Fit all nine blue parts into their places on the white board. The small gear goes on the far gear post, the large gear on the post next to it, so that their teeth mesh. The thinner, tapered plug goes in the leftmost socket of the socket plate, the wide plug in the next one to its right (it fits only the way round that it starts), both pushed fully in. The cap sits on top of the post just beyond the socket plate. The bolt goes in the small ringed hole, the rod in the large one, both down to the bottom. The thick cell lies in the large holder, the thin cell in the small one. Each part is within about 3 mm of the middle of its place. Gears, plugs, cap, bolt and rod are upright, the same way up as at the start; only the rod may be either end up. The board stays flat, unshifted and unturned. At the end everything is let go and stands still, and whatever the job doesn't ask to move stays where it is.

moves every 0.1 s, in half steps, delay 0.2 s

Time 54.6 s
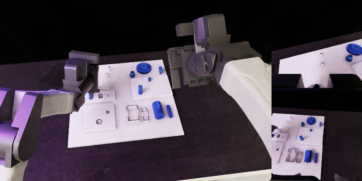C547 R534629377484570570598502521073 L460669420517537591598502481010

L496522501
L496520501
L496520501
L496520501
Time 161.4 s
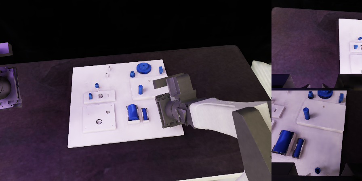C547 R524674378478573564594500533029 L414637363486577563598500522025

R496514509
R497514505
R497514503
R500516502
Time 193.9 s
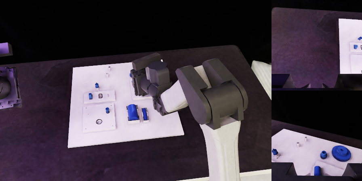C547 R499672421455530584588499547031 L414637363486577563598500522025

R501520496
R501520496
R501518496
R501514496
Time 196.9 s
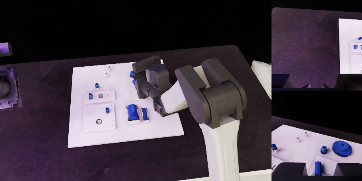C547 R499674419456534583588499547013 L414637363486577563598500522025

R510440510476510505490
R516456501470512506490
R521466490464512505490
R524470485463512502490
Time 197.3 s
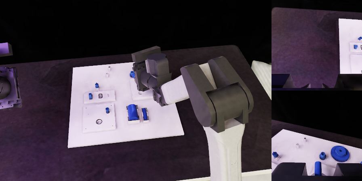C547 R499669422457540581589504545013 L414637363486577563598500522025

R525468481463514502490
R524466476463514502490
R524464473463514502490
R526464467461514502490
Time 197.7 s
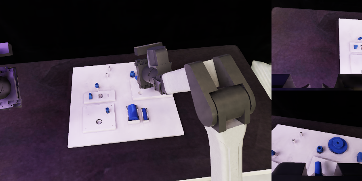C547 R502671420462554575591511539013 L414637363486577563598500522025

R528462463461516502490
R529462459461516502490
R531466453459518499490
R532470448457518499490
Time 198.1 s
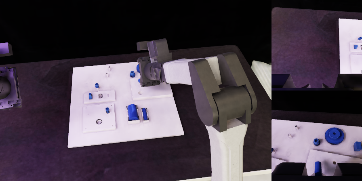C547 R505670417466567566594516531013 L414637363486577563598500522025

R531472443455518498490
R534476440455518498490
R535480434454518496490
R534486430450520495490
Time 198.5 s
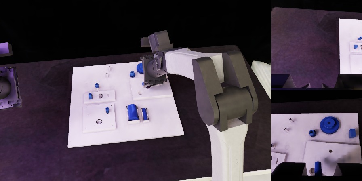C547 R509668412471579555596520521013 L414637363486577563598500522025

R535492426448520493490
R533498423446520492490
R537508416442520492490
R538512412439522489490
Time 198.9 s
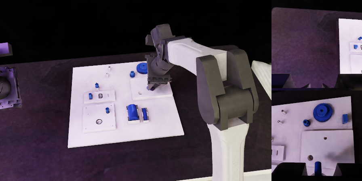C547 R512666405476588541597521511013 L414637363486577563598500522025

R536504410439522489490
R536492410441522489490
R534482409441522487490
R534478411441522487490
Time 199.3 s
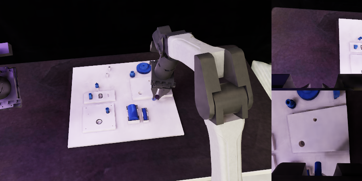C547 R516669395483597519598518497013 L414637363486577563598500522025

R531476413442520485490
R529478414444520486490
R524478429455516488490
R521486441461514490490
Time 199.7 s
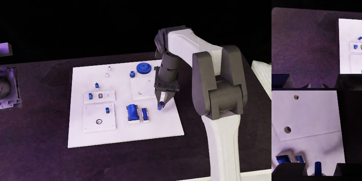C547 R520668386489599496599510486013 L414637363486577563598500522025

R516492454467512491490
R514494464473510492490
R510498473479508493490
R508496481487506495490
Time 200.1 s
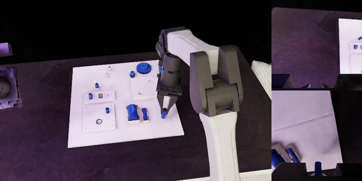C547 R522670380493598481598504481013 L414637363486577563598500522025

R506494489491506496490
R506496491493506496490
R506502491493506496490
R506502491495506497490
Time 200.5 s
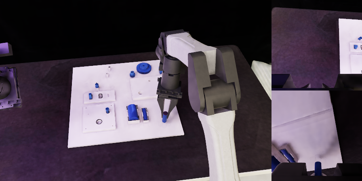C547 R522671379494597478598502481013 L414637363486577563598500522025

R506500493495504497490
R506498493495504497490
R505498495497504497490
R505496495497504497490
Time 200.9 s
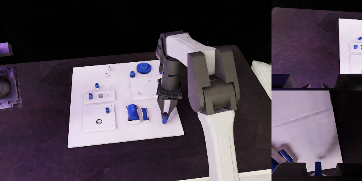C547 R522672378494597477598501480013 L414637363486577563598500522025

R505496495496504499490
R505496495
R503496495
R503496495
R501496494
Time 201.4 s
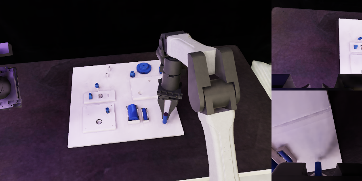C547 R523672379494597476598501479013 L414637363486577563598500522025

R499496494
R499498496
hold
hold
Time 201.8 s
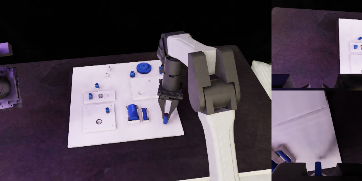C547 R523672378494597475598500479013 L414637363486577563598500522025

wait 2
R500502502498500500490
R500508502496500501490
R499510504
R499508506496500501490
R499504506
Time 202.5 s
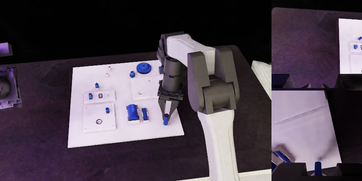C547 R523673377495596472598499479013 L414637363486577563598500522025

R498500508
R499502506
R499504506
R499504506
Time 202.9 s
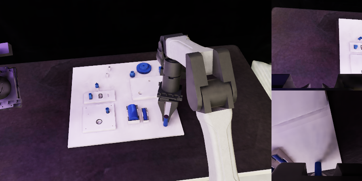C547 R523674377495595471598499478013 L414637363486577563598500522025

R499504506
R499504506
R499504506
R499504506
R499502506
R499502506
R499502504
R499502504
R499502504
R497502503
R499502504
R499502504
R499502504503500503514
R499502504503500503506
R500502502502500500505
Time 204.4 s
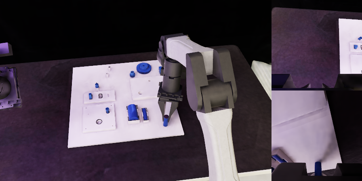C547 R523674377494595470598499478013 L414637363486577563598500522025

R498500498500500500494
R502498492
R502498492
R502498492
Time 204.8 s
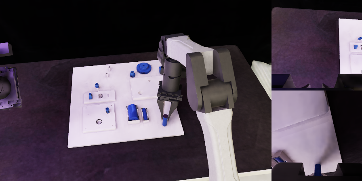C547 R523675379493596473598500478017 L414637363486577563598500522025

R501496494
R501496496500500500507
R500496498500500500507
R498494498
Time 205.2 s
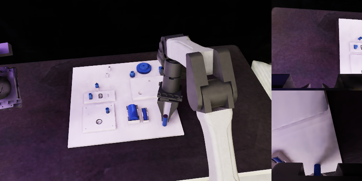C547 R523675378494596472598500478020 L414637363486577563598500522025

R500494500
R500494500
R500494500
R500494500500500500509
R500494500500500500509
R500494500500500500505
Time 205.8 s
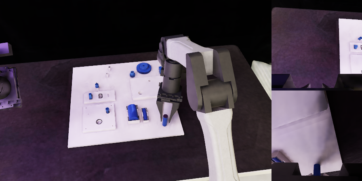C547 R523676378494596471598500478027 L414637363486577563598500522025

R500494500
R500494500
R498494500
R500494500
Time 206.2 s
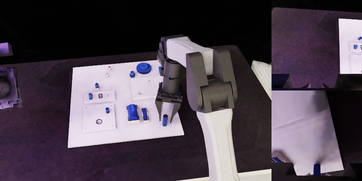C547 R523676378494596471598500478032 L414637363486577563598500522025

R500494500
R500486500
R500480502502500500500
R500472502506500499500
R499466504508500500500
R499450504513500499500
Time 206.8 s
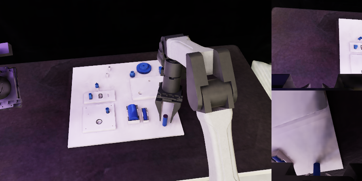C547 R523675378494595471598499478032 L414637363486577563598500522025

R500438502517500498500
R502434502524498495500
R503436503526494493500
R503454497530488494500
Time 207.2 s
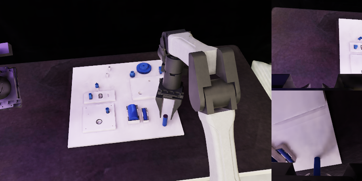C547 R523668378492597477597502478032 L414637363486577563598500522025

R504478491532482493500
R506498491537476492500
R505506507544474493500
R502506519552472497500
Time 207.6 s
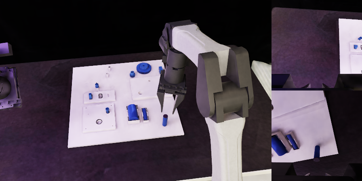C547 R524660374493599488599504483032 L414637363486577563598500522025

R502504527556470498500
R500504529558470498500
R499504531558470496500
R499504531556470496500
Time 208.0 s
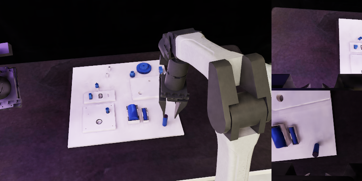C547 R525660371493600506600508497032 L414637363486577563598500522025

R499500533558468496500
R499498533558468498500
R498496530558470498500
R496498528558470498500
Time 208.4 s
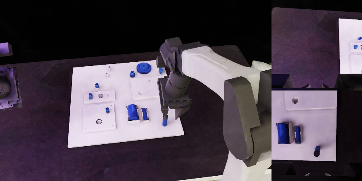C547 R525661370489596527599508514032 L414637363486577563598500522025

R496500528558470496500
R496506530546478496500
R494508536533486497500
R494510538525492497500
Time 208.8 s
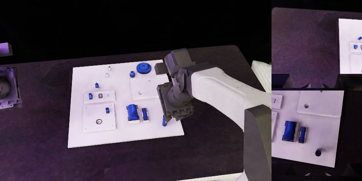C547 R526662368482588544596505529032 L414637363486577563598500522025

R496514528519496496500
R498514518515498497500
R499510514511498496500
R499504516511500496500
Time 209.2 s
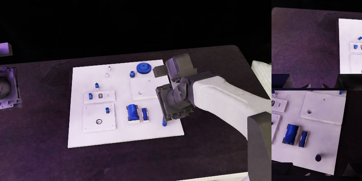C547 R525663371481585549595503532032 L414637363486577563598500522025

R499500514511500496500
R499502512509500496500
R500502510507500495500
R500502508507500497500
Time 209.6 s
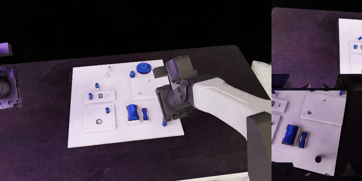C547 R525664372480584551594502533032 L414637363486577563598500522025

R501502506
hold
hold
hold
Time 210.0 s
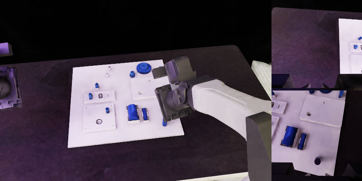C547 R525664373481583553594500533032 L414637363486577563598500522025

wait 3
R494506509
R489512522
R485522530
R484530537
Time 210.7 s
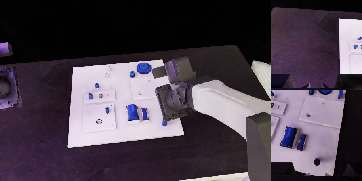C547 R525664373481582554594500533032 L414637363486577563598500522025

R486534534
R487528532
R488518528
R491520523
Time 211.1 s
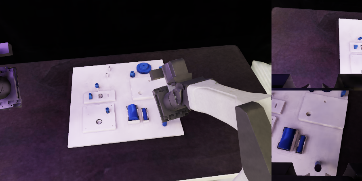C547 R523669376481583553594500533032 L414637363486577563598500522025

R494524517
R495524513
R498528508
R499532504495500497500
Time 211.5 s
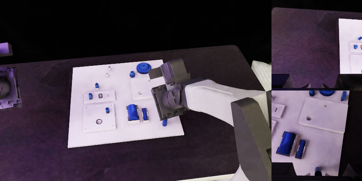C547 R522669379480581555594500534032 L414637363486577563598500522025

R500536502493500496500
R500540498493500496500
R503538495490500498500
R503532495492500498500
